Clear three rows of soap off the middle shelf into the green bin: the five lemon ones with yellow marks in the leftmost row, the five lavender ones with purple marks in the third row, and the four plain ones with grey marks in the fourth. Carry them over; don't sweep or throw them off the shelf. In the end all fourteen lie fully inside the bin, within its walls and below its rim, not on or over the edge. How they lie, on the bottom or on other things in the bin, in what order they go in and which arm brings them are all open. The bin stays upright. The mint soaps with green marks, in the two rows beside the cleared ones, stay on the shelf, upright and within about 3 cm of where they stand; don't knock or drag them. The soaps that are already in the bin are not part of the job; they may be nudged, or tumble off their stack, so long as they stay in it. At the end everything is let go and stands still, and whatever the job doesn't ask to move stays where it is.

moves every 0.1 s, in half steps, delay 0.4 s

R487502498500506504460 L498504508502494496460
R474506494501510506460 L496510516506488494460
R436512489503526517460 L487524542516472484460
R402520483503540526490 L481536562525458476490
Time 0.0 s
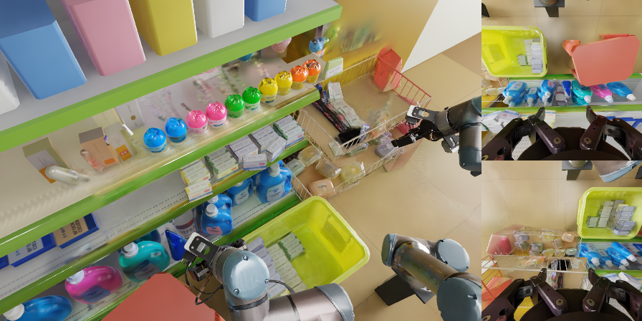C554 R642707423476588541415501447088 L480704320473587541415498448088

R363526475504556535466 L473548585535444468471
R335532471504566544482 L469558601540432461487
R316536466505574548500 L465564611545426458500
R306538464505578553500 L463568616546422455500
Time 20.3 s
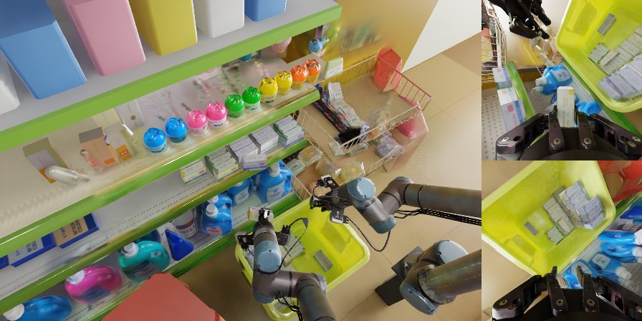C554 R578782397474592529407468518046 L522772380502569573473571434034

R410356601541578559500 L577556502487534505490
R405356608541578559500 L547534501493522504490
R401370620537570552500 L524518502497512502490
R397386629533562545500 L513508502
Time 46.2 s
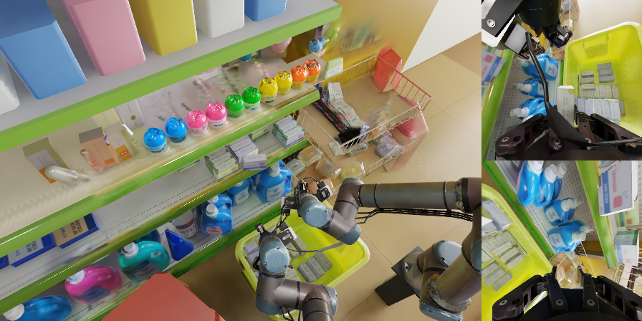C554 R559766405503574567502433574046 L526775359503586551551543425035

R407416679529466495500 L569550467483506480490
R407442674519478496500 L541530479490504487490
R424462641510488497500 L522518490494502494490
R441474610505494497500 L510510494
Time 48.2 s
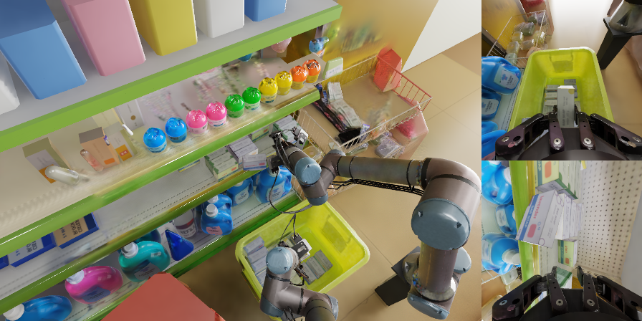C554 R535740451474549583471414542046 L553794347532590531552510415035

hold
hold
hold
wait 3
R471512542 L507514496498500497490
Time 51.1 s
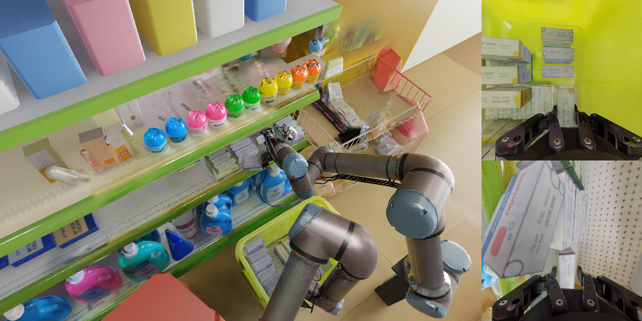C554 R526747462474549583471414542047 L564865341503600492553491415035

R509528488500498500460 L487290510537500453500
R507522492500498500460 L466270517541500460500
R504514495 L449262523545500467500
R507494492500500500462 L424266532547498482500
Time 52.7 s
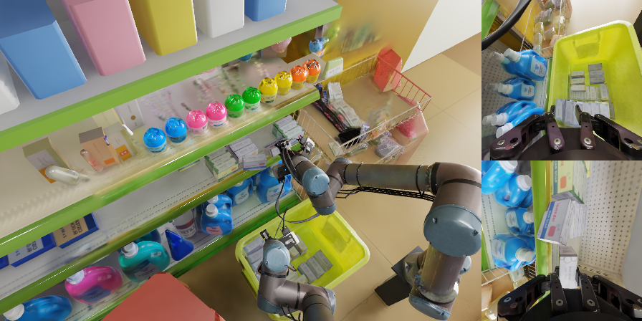C554 R541742439474550583471414542035 L528785359503588547551539424047

R614646334441502462490 L318332580543484554500
R615652336437504460490 L320352600537486548500
R614654337436504458490 L321370618534488543500
R615654336436504458490 L330402645525490532500
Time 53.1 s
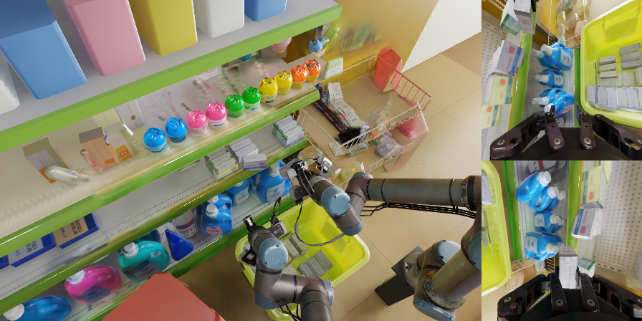C554 R556750417479562576464423553035 L506765369479576561543563436047

R615654336436504458490 L335430665518494522500
R610646344439504459490 L350456672511496515500
R605638351443504461490 L363474674507498508500
R587612378452502470490 L391486644
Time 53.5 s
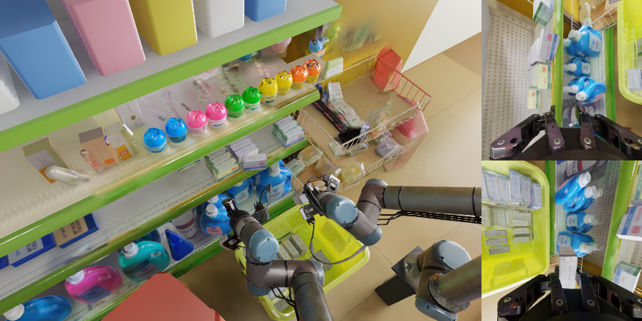C554 R569768397492581557454446570035 L485747381461560571532580450047

R568588403463502475490 L416492614
R545558434475502485490 L445496573
R528536461485500490490 L467498542
R515520478492500493490 L482498520
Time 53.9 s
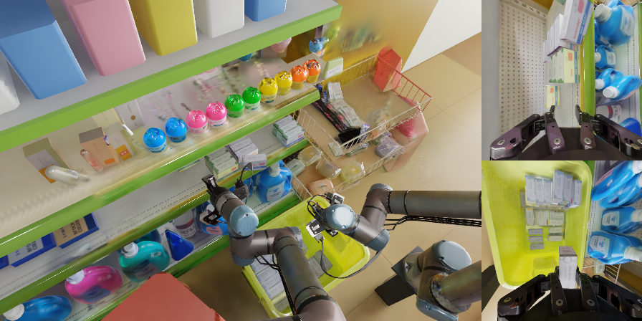C554 R582786379507593535448474581035 L467741402456553573527585455047

R507510489 L491496508
R505506493 L496496500
R502502496 L499496498
L501498495
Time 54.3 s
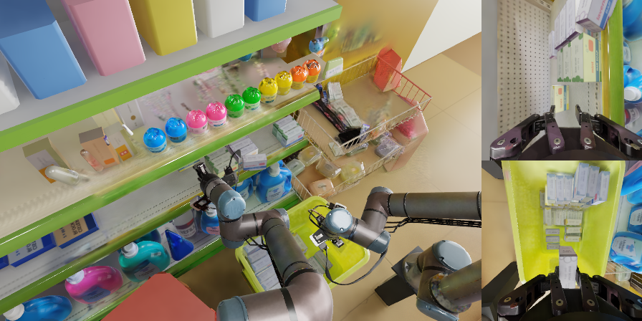C554 R588794370515596523447488584035 L459740413455552573527586455047

L502498496
L504498495
L502498496
L502500496
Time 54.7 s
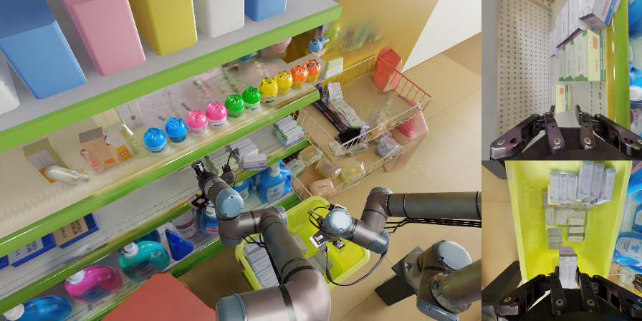C554 R589795369516596522447490584035 L458740414455552573526586456047

hold
hold
hold
hold
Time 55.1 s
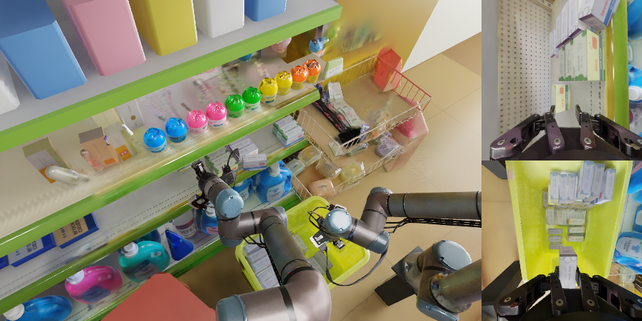C554 R589795369516596522447490584035 L458740413455552573526586456047

hold
R504516495497500499490 L473514546
R507530489495500499490 L447530588
R516574477487500494490 L429544617
R526614462482500489490 L420554629
R531658454477500488490 L434558605498502501500
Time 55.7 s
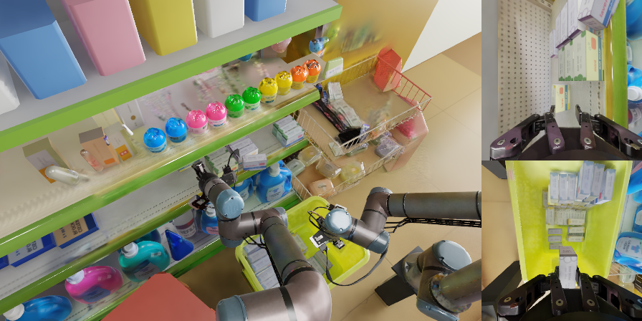C554 R589795369516596522447490584035 L458740413455552573526586456047

R535690449476500486490 L449558580
R531712454477498488490 L471546545
R528726461480498489490 L486534520
R522732471486500492490 L504516491
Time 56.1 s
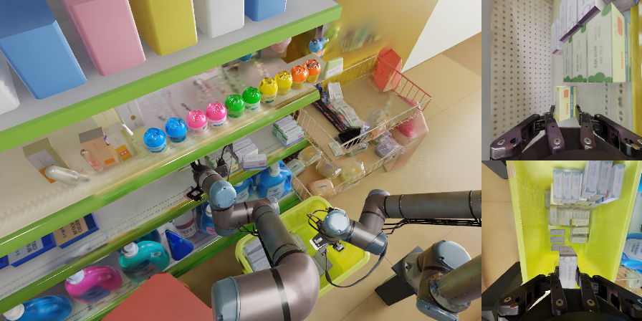C554 R590802366518597518447494584035 L451744425455551573526586456047

R517736481493500495490 L518504467
R514734488 L529506446
R509730492 L539510431
R507674496 L535510440
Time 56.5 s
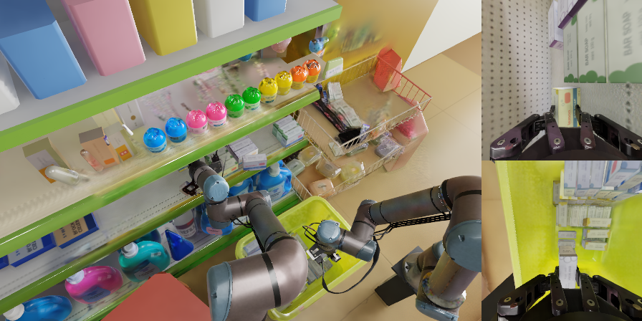C554 R593826361523597509446505584035 L447749432456551573526586456047

R507618496 L529506451
R507568496 L512494477
R505534497 L500480500
R503516498499500498514 L488474519
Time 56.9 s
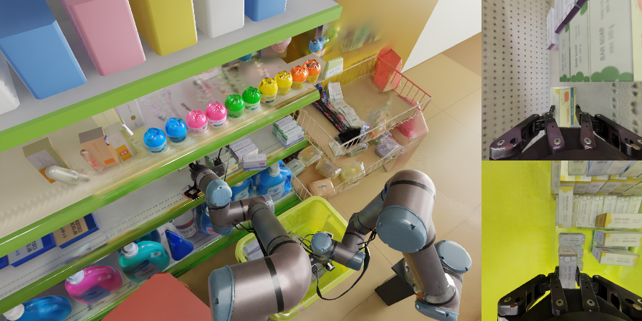C554 R594854360524597507446507584035 L450749427456551574526586456047

R502506499499500498511 L480474533
R502486499499500498511 L480484533
R502468499500500500511 L482502529
R502420499500500500511 L491518512
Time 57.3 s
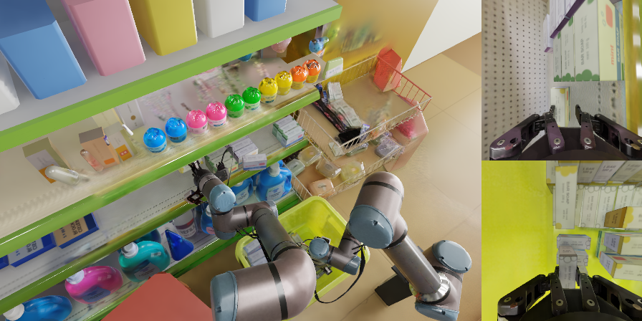C554 R595865360524597507446507584035 L452749423456552573526586455047

R500376500 L500528500
R496328505501492502500 L502530492499500498460
R492294509501486502500 L506530487499500498460
R481274523504470502500 L506524490499500498460
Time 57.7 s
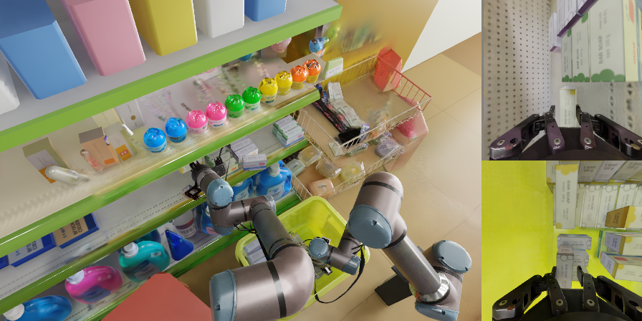C554 R595864360525597507446508584046 L450747427456551573526586455047

R473264534507456505500 L503516494
R461268548510436506500 L505496493500500500465
R450274561514422508500 L507480489500500500465
R442294568515410510500 L528458456500500500465
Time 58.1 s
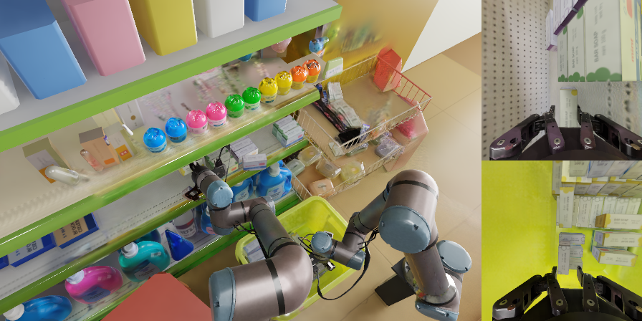C554 R594846360524597508444507583046 L450749427456552573526586455041

R438310573516404512500 L545434426
R435332575518400511500 L573442383
R432348579518398511500 L594456351
R432360579518398511500 L609472326
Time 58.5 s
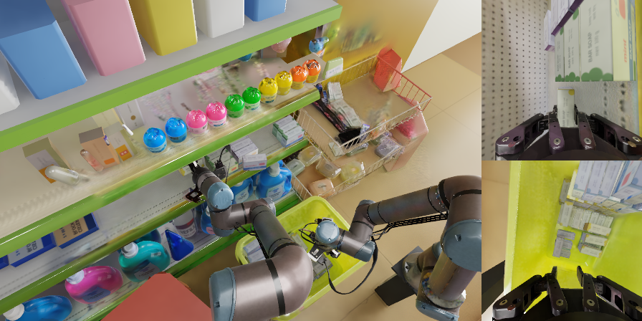C554 R589819366519597516426503567046 L451749425456552573526586455035

R431368580518398511500 L617482312
R430372578518398511500 L625496309498502497490
R430374578519398512500 L634508312495502491490
R430376578519398512500 L646540332486506480490
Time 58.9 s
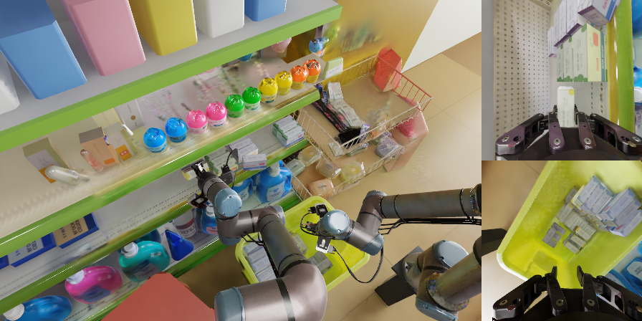C554 R581799375505596527405496532046 L458743414456551573526586456035

R430376578519398512500 L657570351480508470490
R430376578520396511500 L666600380471512459490
R430376578520396511500 L672622402467514452490
R430376575520396511500 L677636418463516445490
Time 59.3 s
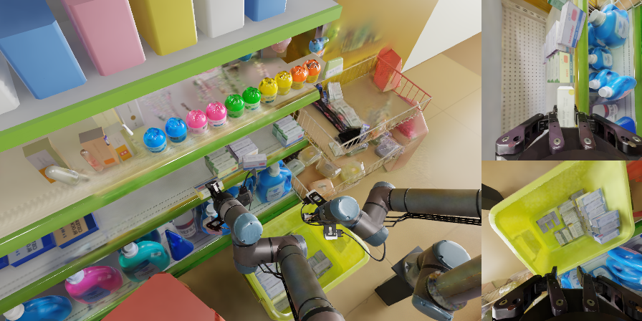C554 R572784384488594532401491489046 L474741391457553573527585455035

R432376574519398512500 L679644426460516442490
R432376574519398512500 L681646430459516441490
R434376573519398512500 L682646431459516441490
R432376574519398512500 L682646431459516441490
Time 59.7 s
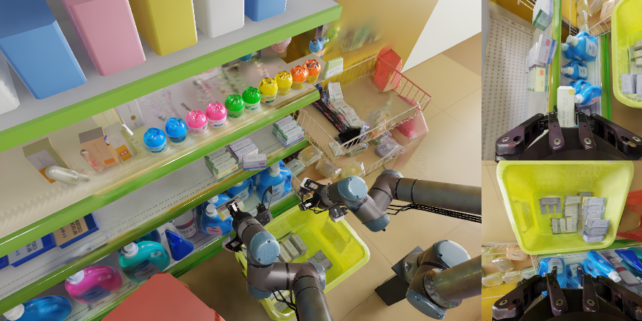C554 R563770394469591529415488448046 L493751376469565569537575445035

R431376577519398512500 L682646431458516439490
R421378595517398513500 L674640434460516442490
R411378609517398513500 L665632437462516443490
R403396628513414511500 L635606450469512455490
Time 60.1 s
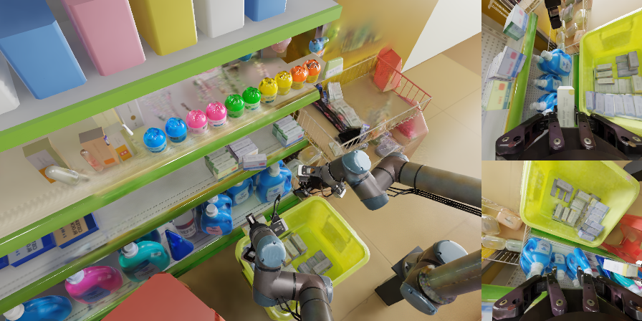C554 R555755403454587519446490417046 L515769368492581559549554432035

R398414640512430509500 L606584459477510465490
R416440623508452507500 L569554472484506477490
R432462602505470504500 L541532483490504487490
R456478567504484502500 L522518490493502492490
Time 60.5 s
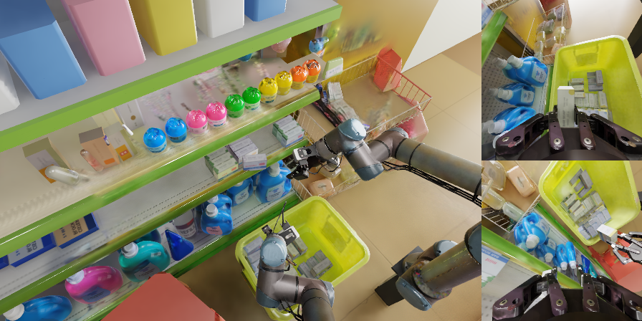C554 R545741414445584504486495401046 L536786360516588544554530421035

R475486540501492502500 L510510494
R489492520 L505506497
R496494509 L502504499
R499494503
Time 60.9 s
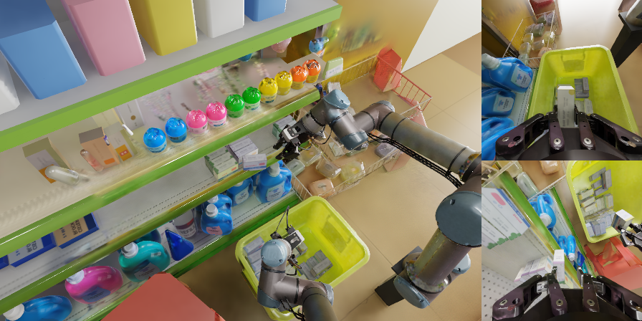C554 R534733429443582494509499400046 L546793357528589537554517418035

R502496499
R502496499
R502496499
R502496499
